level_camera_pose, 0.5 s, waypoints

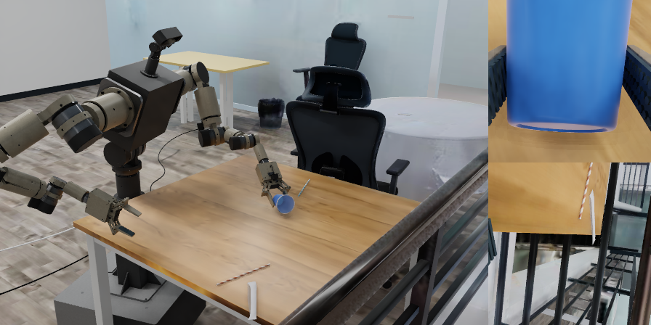R -349 765 1501, 88 36 -31, 34 -93 -12, 76. L 141 828 1812, 30 58 -76, -93 0 -37, 56. Camera 869, 0 34 94, 100 0 0
R413691625588536469534407488076 L535707703530558424407500463056

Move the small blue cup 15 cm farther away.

L508707738508558419400500490054
